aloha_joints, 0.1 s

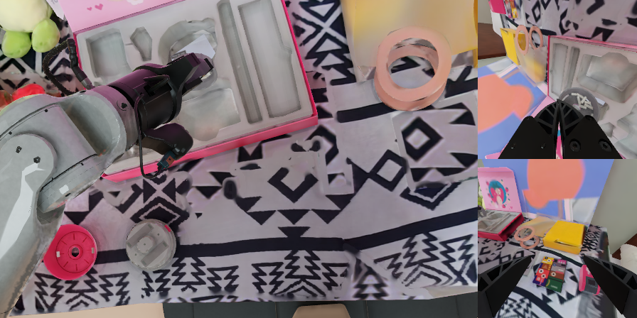R joints 5 50 -31 -121 50 9 34, 262 -403 208, 75 33 -57, 39 -92 -2, 89. L joints 92 -43 -71 -121 59 -25 -47, 402 108 152, 50 -52 -70, -22 70 -68, 2. Camera 147 -18 904, 17 12 -98, -8 -99 -13
[1.598, -0.758, -1.232, -2.114, 1.034, -0.440, -0.818, 0.03, 0.094, 0.869, -0.546, -2.119, 0.881, 0.149, 0.595, 0.99]

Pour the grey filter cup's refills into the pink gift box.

[1.769, -0.713, -1.247, -2.131, 1.287, -0.411, -0.532, 0.00, 0.094, 0.869, -0.546, -2.119, 0.881, 0.149, 0.595, 0.99]
